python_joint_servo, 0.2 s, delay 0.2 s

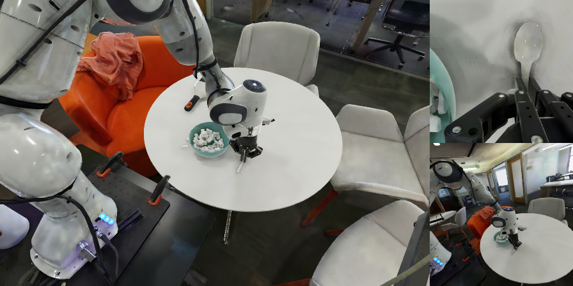R joints -2 47 -24 -118 40 157 122, 473 -280 19, -1 -2 -100, 0 -100 2, 10. Camera -67 -420 756, 58 29 -76, 45 -89 0
arm.servo_j([-0.043, 0.824, -0.416, -2.065, 0.697, 2.744, 2.130])
arm.gripper.move(0.010)

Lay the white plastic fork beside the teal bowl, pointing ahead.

arm.servo_j([-0.064, 0.815, -0.404, -2.059, 0.711, 2.728, 2.105])
arm.gripper.move(0.000)
